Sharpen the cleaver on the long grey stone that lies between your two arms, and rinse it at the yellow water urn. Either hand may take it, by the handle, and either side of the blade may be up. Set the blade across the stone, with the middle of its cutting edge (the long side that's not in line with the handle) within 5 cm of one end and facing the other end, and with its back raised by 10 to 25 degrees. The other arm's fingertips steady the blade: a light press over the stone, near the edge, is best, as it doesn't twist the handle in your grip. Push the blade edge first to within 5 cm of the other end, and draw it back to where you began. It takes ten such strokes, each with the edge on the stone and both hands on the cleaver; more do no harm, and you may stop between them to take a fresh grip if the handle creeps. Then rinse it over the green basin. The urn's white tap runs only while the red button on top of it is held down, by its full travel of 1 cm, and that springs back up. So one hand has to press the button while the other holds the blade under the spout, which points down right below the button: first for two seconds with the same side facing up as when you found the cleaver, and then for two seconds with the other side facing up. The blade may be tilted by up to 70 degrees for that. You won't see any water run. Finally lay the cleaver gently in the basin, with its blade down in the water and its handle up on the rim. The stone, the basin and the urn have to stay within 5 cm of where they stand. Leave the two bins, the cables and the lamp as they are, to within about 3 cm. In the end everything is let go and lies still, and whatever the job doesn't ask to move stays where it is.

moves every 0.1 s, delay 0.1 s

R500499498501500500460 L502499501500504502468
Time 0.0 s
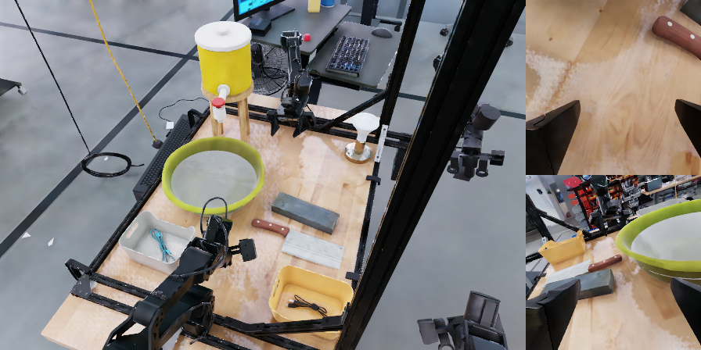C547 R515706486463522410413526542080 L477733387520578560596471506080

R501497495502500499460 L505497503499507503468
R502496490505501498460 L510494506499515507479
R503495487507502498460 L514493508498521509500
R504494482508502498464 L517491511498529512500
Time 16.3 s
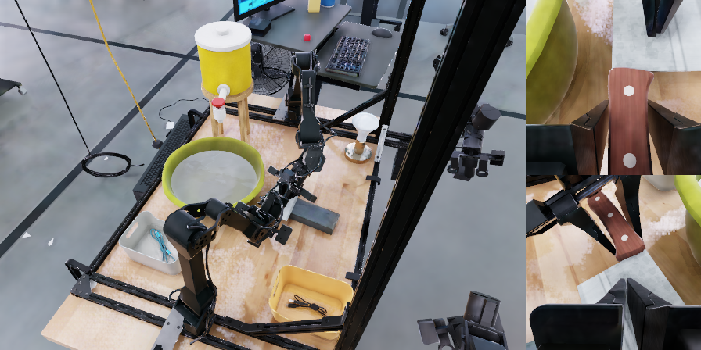C547 R509730427445562444428499570000 L495734420499570571589533469027

R498506497 L489498504
R498504498 L496498502
R499503499 L499499501
R500501499 L499498501
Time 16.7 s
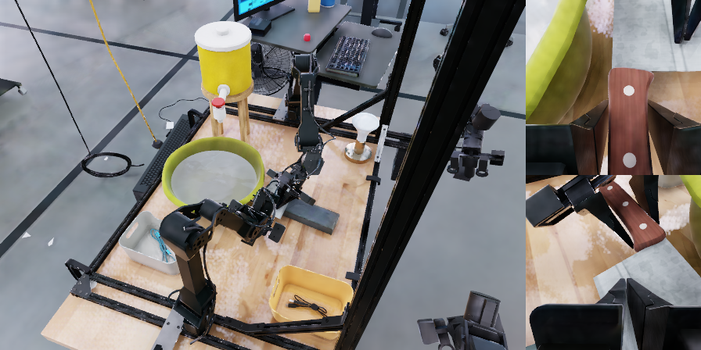C547 R509732426445562444428499570000 L493734421499570571589533469027

L499499501
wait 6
R505500498 L506499498
R510499495500501499500 L511498495
R517498491 L519498491500501500490
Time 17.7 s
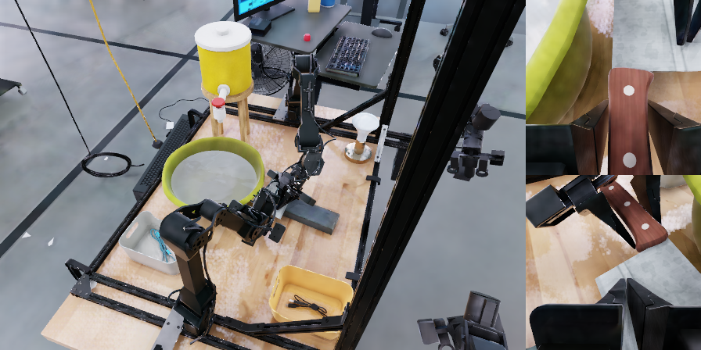C547 R510732425445562444428499570000 L494734420498570572589534470027

R521498489 L524500489500502500490
R524499488500502500500 L527500488500502500490
R525499488 L527500487
R524499488 L527500487499502500490
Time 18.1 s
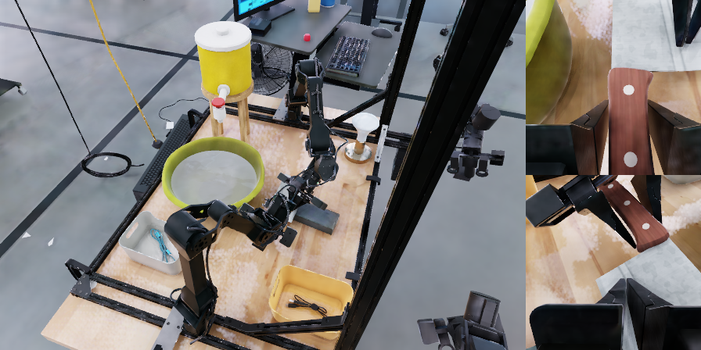C547 R520731421444562445430500571000 L504733416499569572588534468027

R523500488500502500500 L526500487
R524499488 L526500488500502499490
R525500488500502500500 L527501487
R524500488 L527501487500502500490
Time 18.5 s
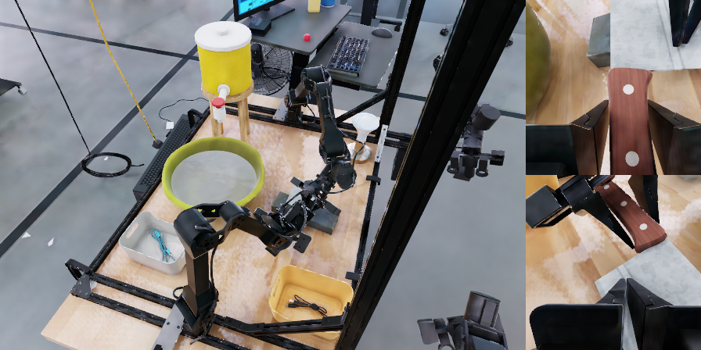C547 R530731416443562446431499572000 L514733411501569572588534466027

R523498488499502500500 L526500487499502500490
R520500491 L522500489
R516499492 L518500491500501500490
R508500496 L510500495
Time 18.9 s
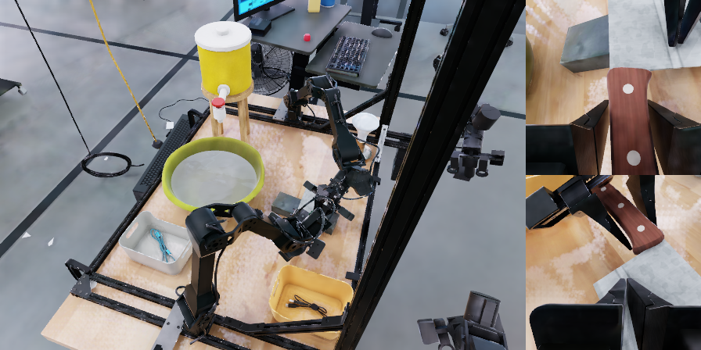C547 R538731412442561447432499573000 L523733407502569572587534465027

R503500499 L503501498
hold
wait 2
R495502502 L494501503
R492505504 L488501506
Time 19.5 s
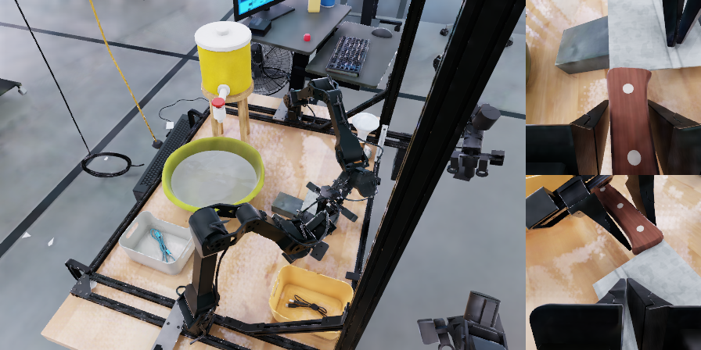C547 R538731412442561447432499573000 L523734407503569572587534464027

R484504508 L480501510500499500490
R480503511501499500500 L476501512
R477503513 L473500513500498500490
R476502512500498500500 L474500512
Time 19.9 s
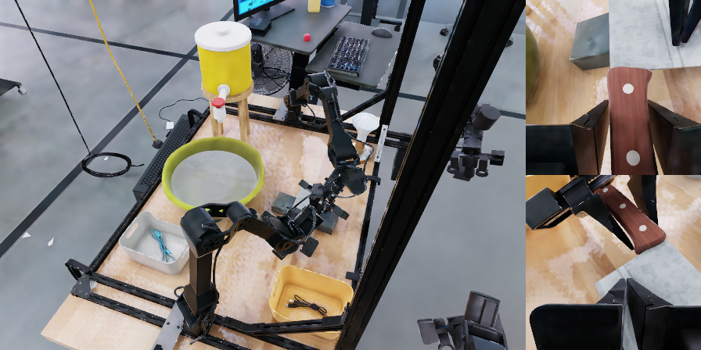C547 R530732415442561447432499573000 L514734411502570572587534465027

R476502513 L474499512500498500490
R476502513501498500500 L475500512
R477502513 L475500513500498501490
R477503513501498500500 L474500513
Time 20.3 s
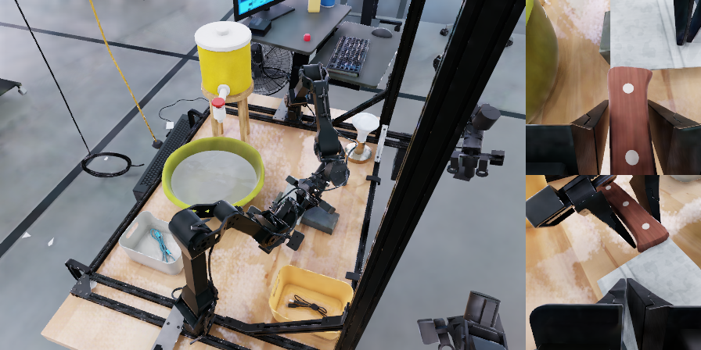C547 R521732420443562445430500572000 L504734415501570572588533467027

R476502513 L475499513500498500490
R476501513500498500500 L474500512
R480501511 L479500510
R484502509 L482499509501499500490
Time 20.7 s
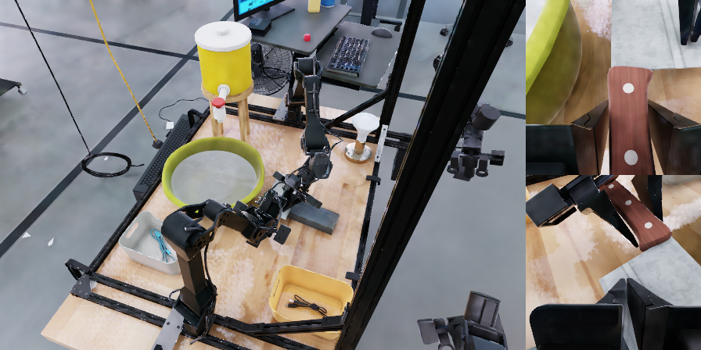C547 R511732425445562444429500570000 L494734420499570571589533468027

R497500502 L498499502
R508500496 L509500495
R517499491 L520499491500501500490
R522499489500501500500 L525500489
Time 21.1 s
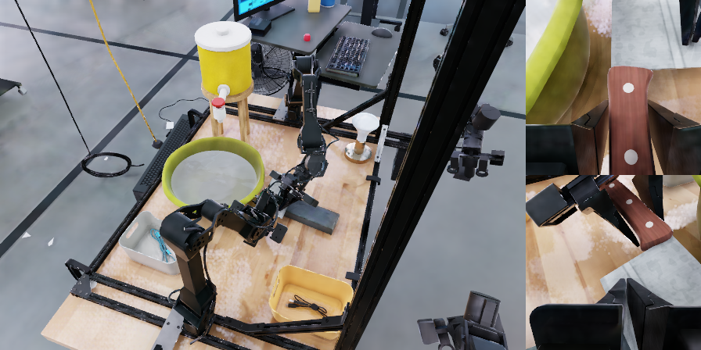C547 R513732424445562444429500570000 L496734419498570572589534469026

R524499488 L527499488500502499490
R524499488500502500500 L527499488
R524500488 L526500488500502500490
R525500488 L527499488
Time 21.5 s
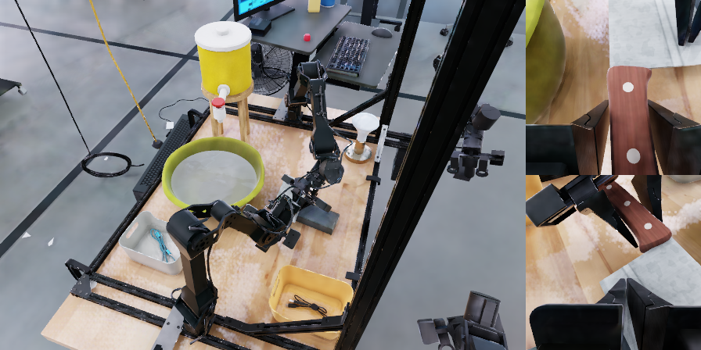C547 R523732419443562445430499572000 L506734414500569572588534467026

R524500488500502499500 L526500488500502500490
R524500488 L526500488
R524499488 L526500488500502499490
R524500488500501500500 L527500487
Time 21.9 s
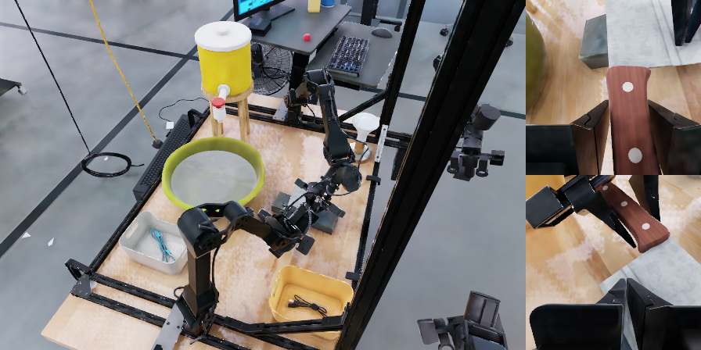C547 R533732415443562446431500573000 L516734410501569572587534465026

R520499490 L523500489
R516500492500502500500 L518499491500501500490
R503501499 L504499498
R493501504500499500500 L492500505
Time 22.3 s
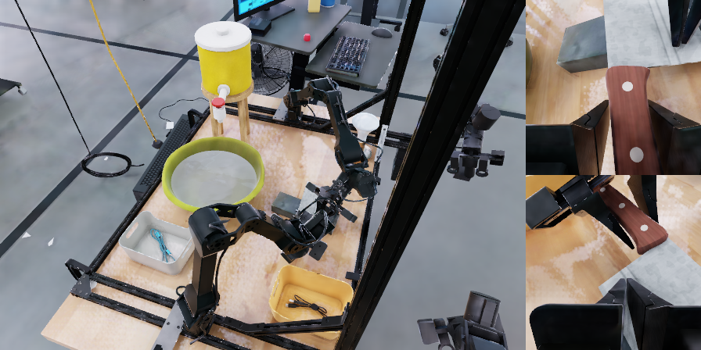C547 R539731412442562447433500574000 L523734407502569572587534464026

R482503509 L481501509499499500490
R478503511 L476500512
R476502512501499501500 L474500513500498500490
R477502513 L474500513
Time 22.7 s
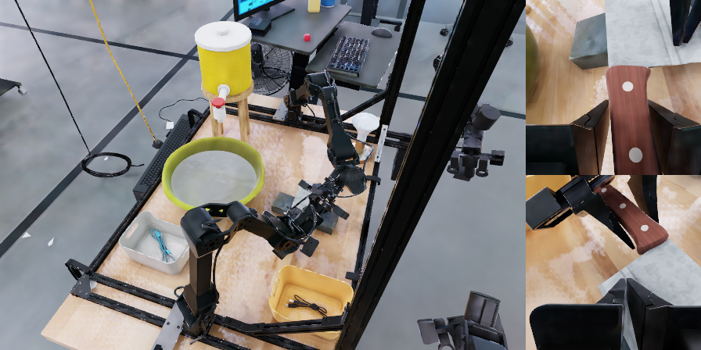C547 R530732415442561446432500573000 L514734411502570571587534465026

R476502513501498500500 L474499512501498500490
R476502513 L474500512
R476502513500498500500 L474500512500498500490
R477501513 L475500513
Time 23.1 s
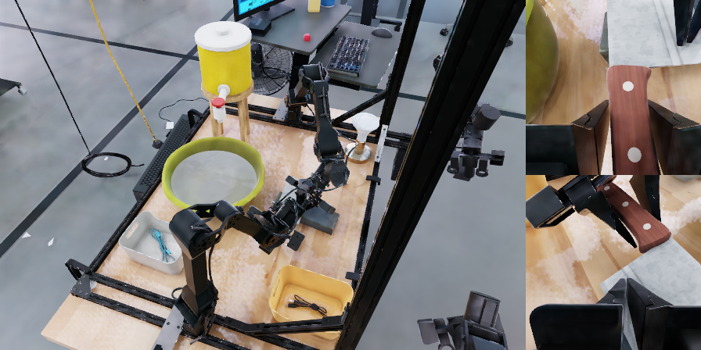C547 R521732420443562445430500572000 L504734415500570572588534467026

R476502513500498501500 L475499513
R476502512 L474500512500499501490
R480502511 L478499510
R485501509501499500500 L483500508500498500490
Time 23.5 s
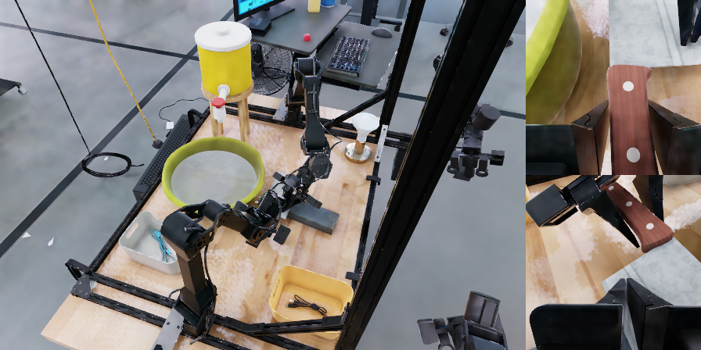C547 R511732425444561444429500570000 L494734420499570571589534468026

R492500505 L491500505
R498501502 L497500502
hold
hold
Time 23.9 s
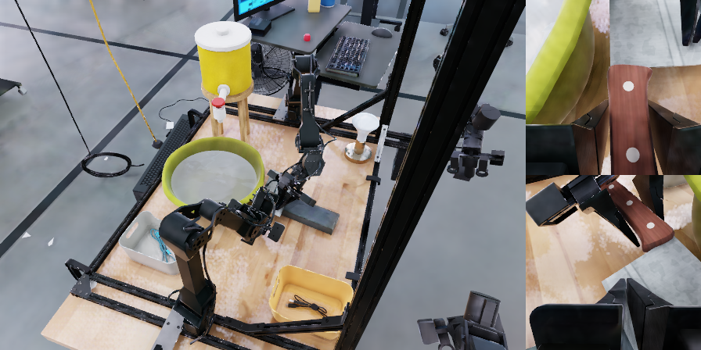C547 R509732426445562444429499570000 L492734421498570571589534469026

R505500498 L507501495
R509500496 L514501490500501500490
R516498491 L521501488
R521499489500502499500 L525500488500502500490
R523499488 L526500487500502499490
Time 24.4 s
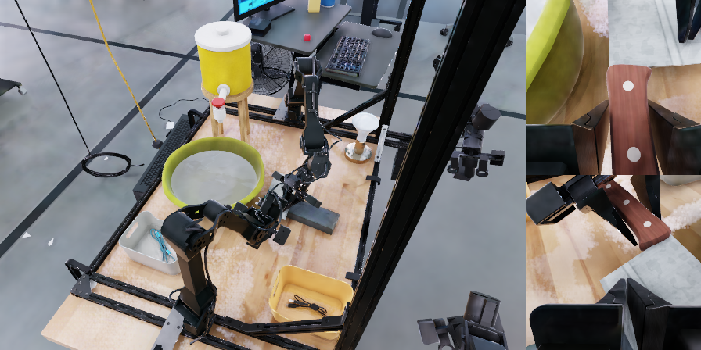C547 R515732423445562444429499570000 L499734417498569572589535469026

R523498488 L526500488
R523499487500502500500 L526500488500502500490
R523499487 L526499488
R524499487 L526500488500502499490
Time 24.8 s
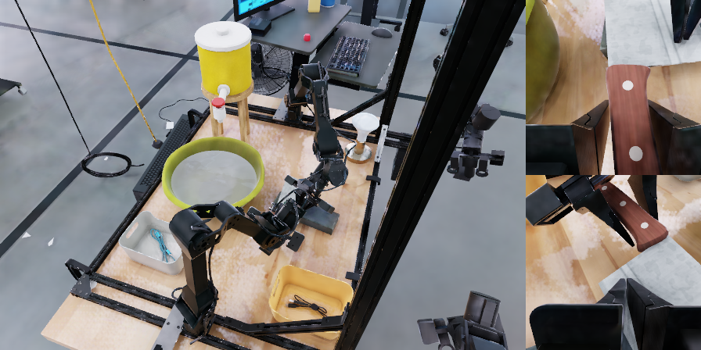C547 R525732418443562446431499572000 L509734412500569572588535467026

R524499488499501500500 L526500488
R523499488499502500500 L526500488500502499490
R523499488 L526499488
R520498490 L522499490499501500490
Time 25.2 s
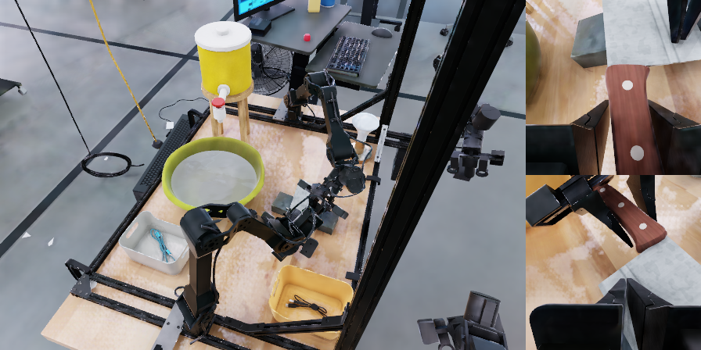C547 R535732414442562446432500573000 L519734408502569572587534465026

R516500492500501500500 L518500492
R502500498 L504500498
R492501503 L492499504
R482502508 L481500509
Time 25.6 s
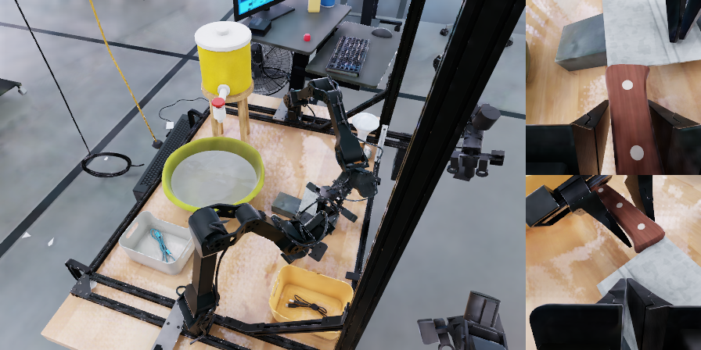C547 R537732412442561447432500574000 L521734407503570572587533464026

R478501511500499500500 L477500511501499500490
R476502513 L475500512501498500490
R476501512500498500500 L475500512
R476502512 L475500512500499501490
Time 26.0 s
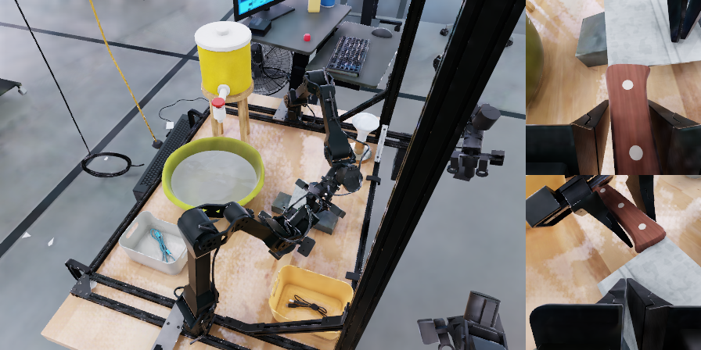C547 R528732417442561446432500573000 L512734411502570572588533466026

R475501512501498500500 L475500513500498501490
R475501512 L475500512
R475502513 L475499512
R476501513500498500500 L475500512500499500490
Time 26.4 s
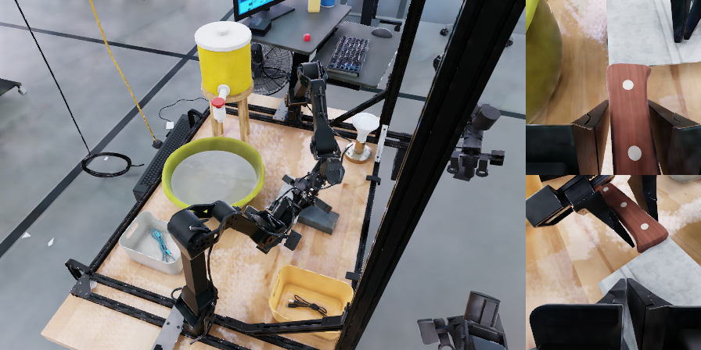C547 R518732421444562445430500571000 L502734416500570572588534467026

R475501513 L475500513
R479501511 L479500510500498500490
R483501509 L483500508
R496501503 L498499501
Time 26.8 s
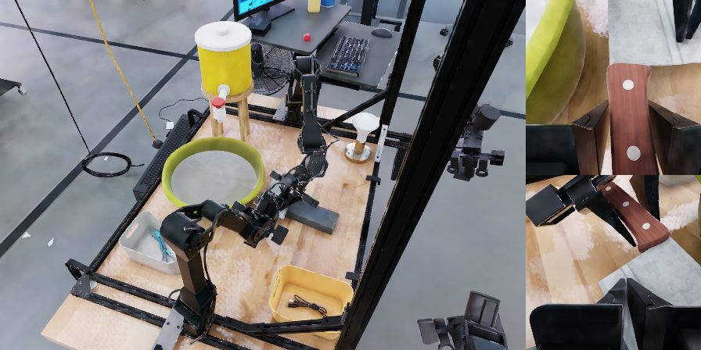C547 R510732425445562444429500570000 L494734420499570572589534469026

R506499497 L509500496
R516499491 L520499491
R521500489500501500500 L524500489500502499490
R523499488 L526499488
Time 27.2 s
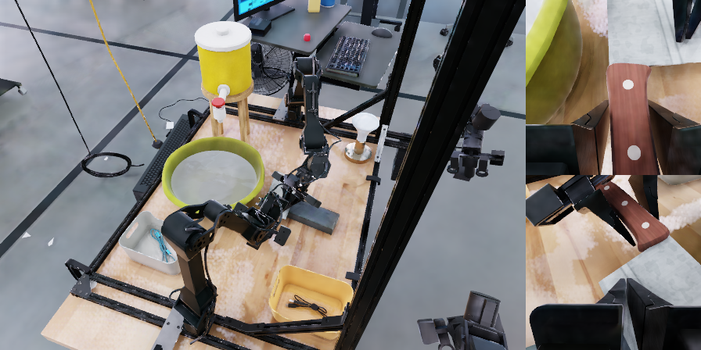C547 R515732423445562444429500570000 L499734417498569572589534469026

R524498488500502500500 L526499489
R524499488 L527500488500502500490
R524499488500502500500 L526500488
R524499487 L525500488500502500490
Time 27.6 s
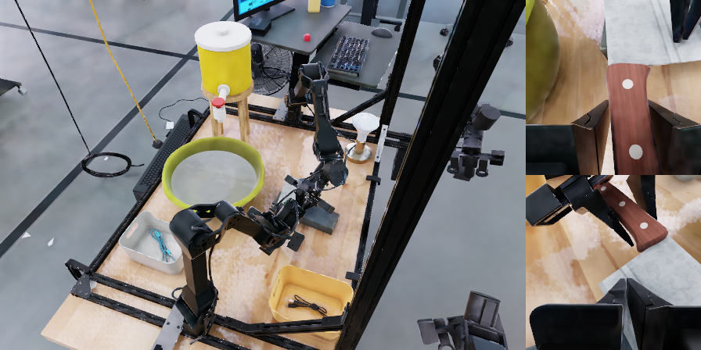C547 R525732418443562446430499572000 L509734412500569572588534467026

R523499487 L526499488
R523499488500502499500 L526499488500502499490
R524498488 L526499488
R520499490 L522500490
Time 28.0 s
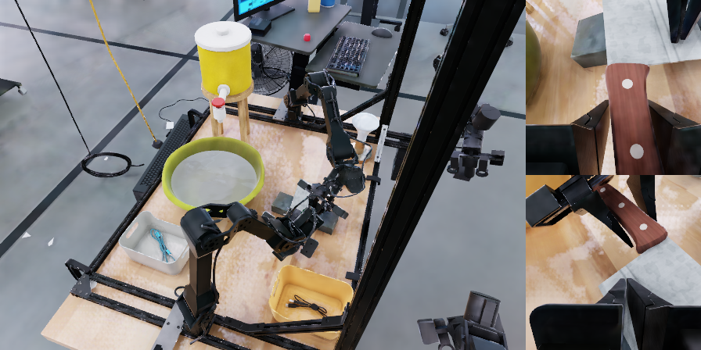C547 R535732414442562447432500573000 L519734408502569572587534465026

R515499491499501500500 L518499492500501500490
R507500495 L510500496
R502500498 L504500499
hold
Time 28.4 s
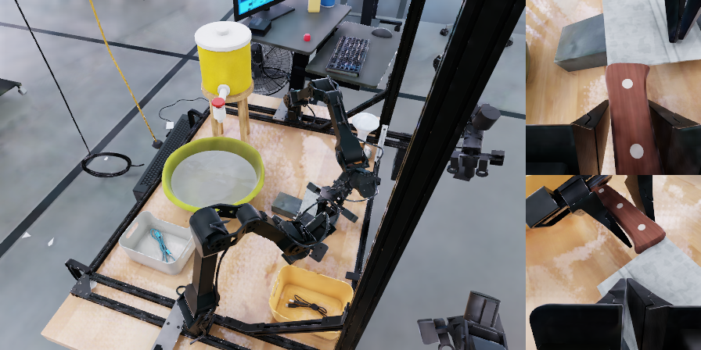C547 R539732412442562447432500574000 L523734406502569572587534465026

hold
R493500503 L496499501
R489501506 L490498502
R483501509500499500500 L481500506
R478501511 L477500510500499500490
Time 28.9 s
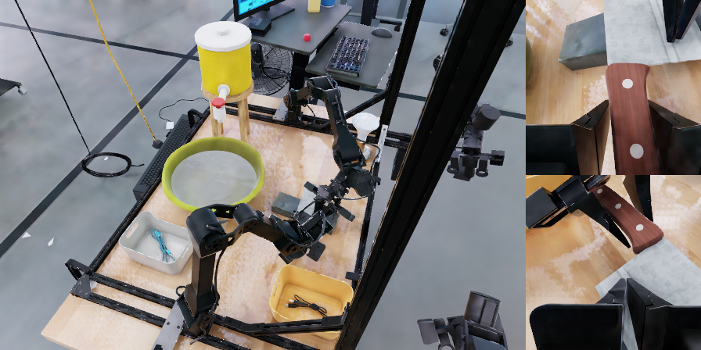C547 R535731413442561446432501574000 L520734407502569572587534464026

R476502512501499501500 L474500512500498500490
R476502512501498501500 L474500513
R475502513 L474500512500498500490
R476501513 L474500512
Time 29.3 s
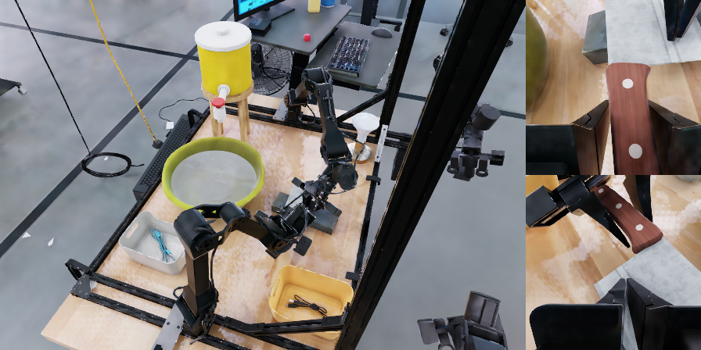C547 R525731418443561445431500572000 L510734411501570572588534466026

R476501512500498500500 L474500512500498500490
R476502513 L474500512
R476501513 L474500512500498501490
R476501513500499500500 L474500512
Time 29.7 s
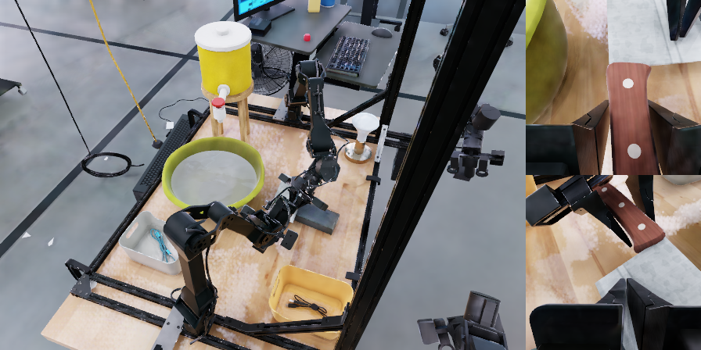C547 R515731423444561444430500571000 L499734416500570572588534467026

R480501511 L479499511
R484501508 L483500508500499500490
R497500501 L497500501
R507500497 L509500496
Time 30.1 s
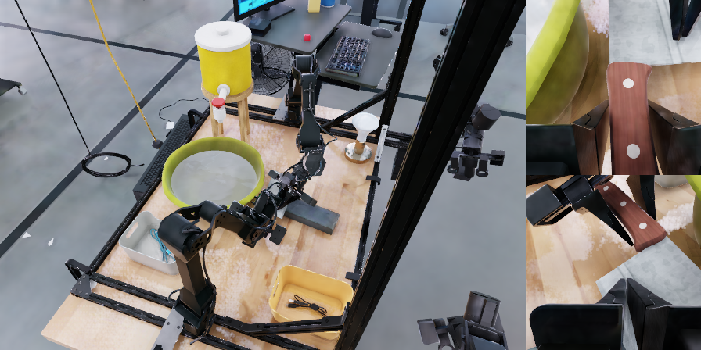C547 R509732426445562444429500570000 L493734419498570572589534469026

R517499492 L520499491500501499490
R522499489 L524499489
R524498487500502500500 L526500488500502500490
R524500488 L527499488
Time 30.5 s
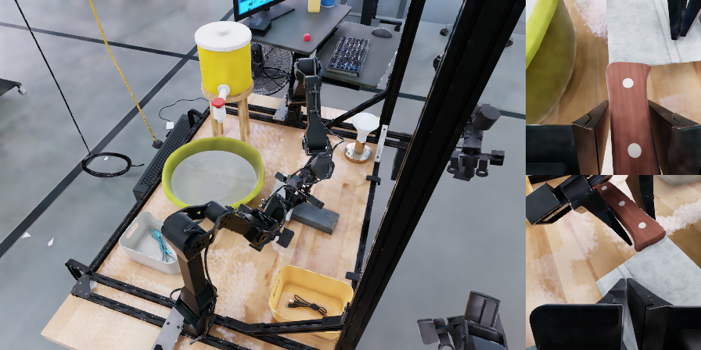C547 R517732422444562445429499570000 L501734415499570572589534468026

R524499488 L527499488500502499490
R524499487499502499500 L526500488
R524499487 L526499488500502499490
R524499488 L527499488
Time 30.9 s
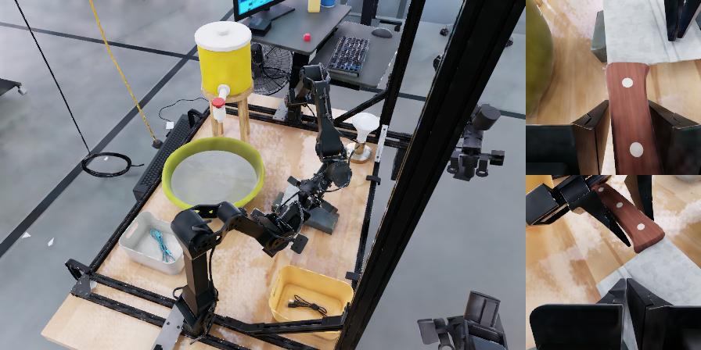C547 R527732417443562446431500573000 L512734410501570572588534466026

R524500488500501500500 L526500487500502500490
R525499487 L526499488
R520499490500502500500 L523499490
R516499492 L518499492500501499490
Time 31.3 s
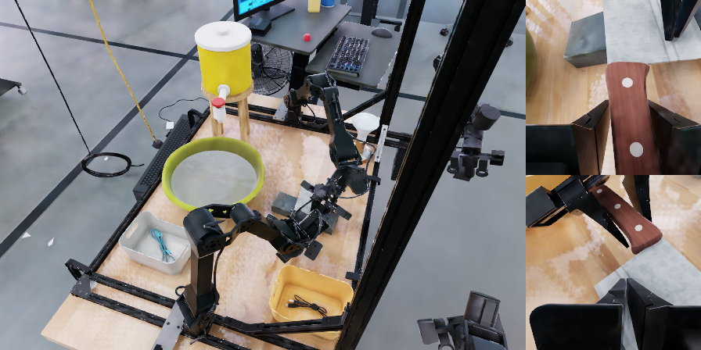C547 R537731413442562446432499573000 L521734406501570572587535465026

R504500498 L504500498
R493501504 L492500504
R482502509500499500500 L481500509500499500490
R478502511 L475501511
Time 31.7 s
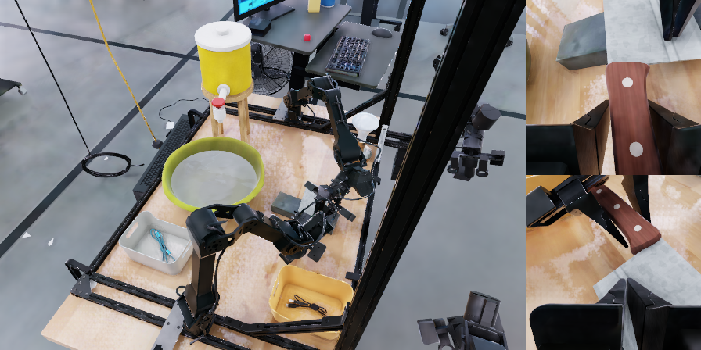C547 R535731413442561447432500574000 L520734407503570572587534464026

R476502512 L474500512500498500490
R476501512500498500500 L474499513
R477501512 L474500513500498501490
R476502513 L474500512
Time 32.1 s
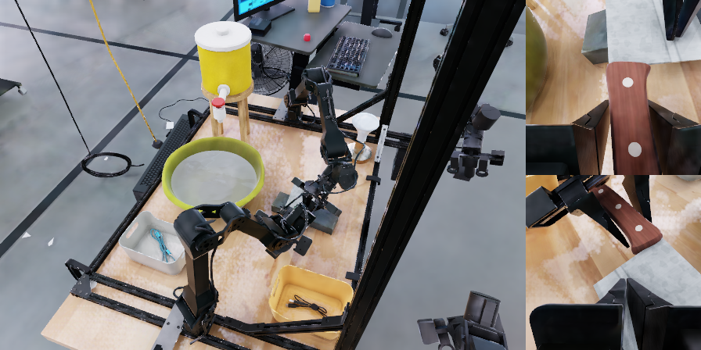C547 R525731418443561445431499572000 L510734411501570571588534466026

R477501513500498500500 L475499512501498500490
R476502513 L475499513
R476502512 L474500512
R476501512501499500500 L474500512500499501490
